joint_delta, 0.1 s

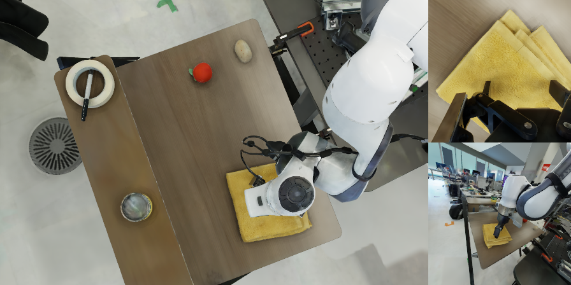R joints 16 45 8 -115 -19 159 5, 518 248 21, 0 -1 -100, -57 82 -1, 89. Camera 677 220 1402, -5 -12 -99, -93 38 0

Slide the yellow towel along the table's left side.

R504524507533509489504499
